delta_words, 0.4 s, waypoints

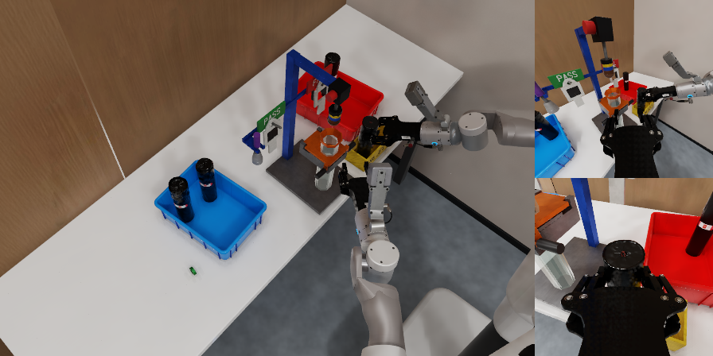R 273 1054 836, -83 42 36, 40 0 92, 42. L 204 961 654, -7 17 98, 100 1 7, 44. Camera 1183, 0 84 55, 100 0 0

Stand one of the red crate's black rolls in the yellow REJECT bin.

R away 1 tipaway 0 open 14 L right 2 down 1 tipaway 0 open 1
